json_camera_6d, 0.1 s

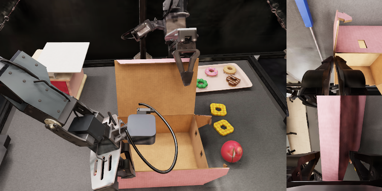R 92 -33 541, 4 100 6, -4 -6 100, 63. L -25 162 496, 51 61 61, -5 -68 73, 2. Camera 530, 0 -73 -69
{"right": {"position": [0.092, -0.033, 0.541], "rotation": [-0.999, 0.039, -0.037, -0.039, -0.061, 0.997], "gripper": 0.063}, "left": {"position": [-0.025, 0.162, 0.496], "rotation": [-0.860, 0.400, 0.316, -0.049, -0.682, 0.730], "gripper": 0.002}}

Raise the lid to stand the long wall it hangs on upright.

{"right": {"position": [0.091, -0.072, 0.537], "rotation": [-0.999, 0.037, -0.039, -0.042, -0.062, 0.997], "gripper": 0.063}, "left": {"position": [-0.025, 0.162, 0.496], "rotation": [-0.860, 0.400, 0.316, -0.049, -0.682, 0.730], "gripper": 0.000}}
